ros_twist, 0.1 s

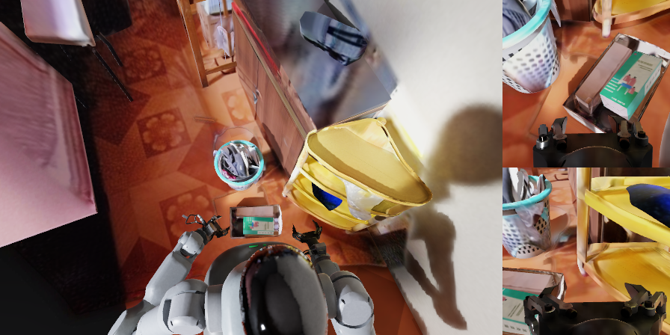R 289 -217 233, 78 12 -61, 16 -99 1, 97. L 319 164 194, 42 -40 -82, -80 -59 -12, 62. Camera 78 45 1559, 36 -2 -93, -5 -100 0

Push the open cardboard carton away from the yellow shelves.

right_twist: {linear: {x: 0.000, y: 0.000, z: 0.000}, angular: {x: 0.00, y: 0.00, z: 0.00}}
right_gripper: {position: 0.097}
left_twist: {linear: {x: 0.027, y: -0.073, z: -0.092}, angular: {x: 0.41, y: 0.35, z: -1.09}}
left_gripper: {position: 0.044}
